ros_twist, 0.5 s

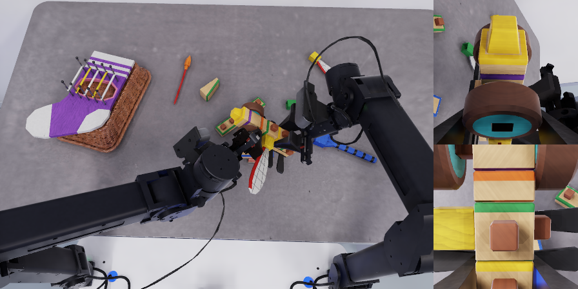R 289 -141 167, -3 71 -71, 97 -14 -19, 31. L 263 -76 216, 73 -55 -41, 10 -51 85, 51. Camera -12 -14 824, 39 1 -92, 3 -100 0

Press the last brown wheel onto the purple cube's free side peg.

right_twist: {linear: {x: 0.000, y: 0.001, z: 0.001}, angular: {x: 0.01, y: 0.00, z: 0.00}}
right_gripper: {position: 0.016}
left_twist: {linear: {x: 0.004, y: -0.001, z: -0.001}, angular: {x: 0.00, y: 0.00, z: 0.02}}
left_gripper: {position: 0.036}
